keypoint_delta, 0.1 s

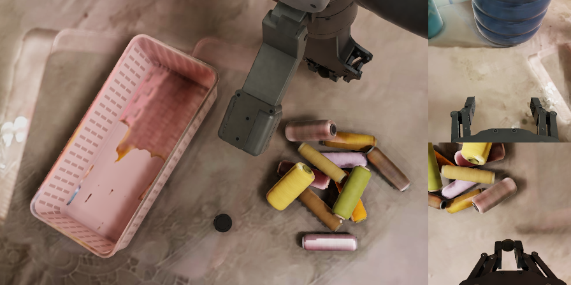R -10 643 230, 0 100 1, -86 0 51, 17. L -587 452 197, 45 60 67, 84 -1 -55, 72. Camera 692, -19 95 23, 98 20 0

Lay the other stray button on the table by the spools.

R520525502494500503506501496
